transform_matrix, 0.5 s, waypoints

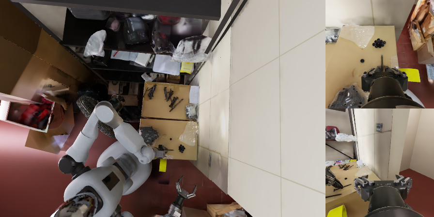R 420 -342 179, 92 27 -29, 28 -96 0, 102. L 422 -111 61, 34 -32 -89, -68 -74 1, 13. Camera 497 26 1415, 8 9 -99, 75 -66 0
right matrix: 0.277 0.277 0.920 0.420 0.077 -0.961 0.266 -0.342 0.958 -0.003 -0.287 0.179; gripper: 0.102
left matrix: 0.655 -0.676 0.338 0.422 -0.597 -0.737 -0.317 -0.111 0.463 0.006 -0.886 0.061; gripper: 0.013

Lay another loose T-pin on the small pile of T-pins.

left matrix: 0.657 -0.675 0.336 0.423 -0.597 -0.738 -0.314 -0.111 0.460 0.006 -0.888 0.061; gripper: 0.000
